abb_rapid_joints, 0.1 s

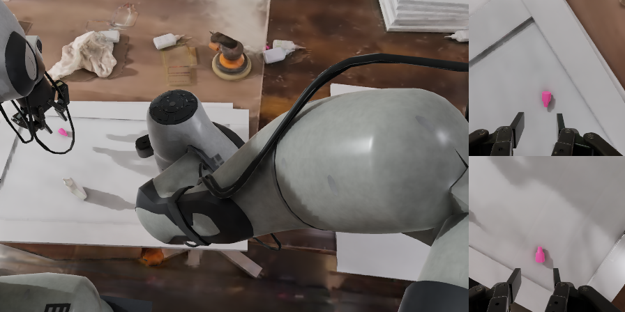R joints 64 9 -10 -139 5 148 15, 286 117 96, -1 1 -100, 58 -81 -1, 42. L joints 11 8 10 -141 -3 148 -38, 445 467 97, 0 0 -100, 87 -49 0, 42. Camera 2 11 865, 47 1 -88, 11 -99 4
T_ROB_R: MoveAbsJ [64.4,9.3,-9.7,-138.8,5.3,147.5,14.5], vmax, fine, tool0;
T_ROB_R: g_MoveTo 42.1;
T_ROB_L: MoveAbsJ [11.4,7.9,9.6,-141.2,-2.9,148.1,-37.5], vmax, fine, tool0;
T_ROB_L: g_MoveTo 42.0;

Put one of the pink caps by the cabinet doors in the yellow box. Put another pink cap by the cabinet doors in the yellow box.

T_ROB_R: MoveAbsJ [64.0,10.0,-9.5,-138.1,3.9,147.3,15.5], vmax, fine, tool0;
T_ROB_R: g_MoveTo 42.4;
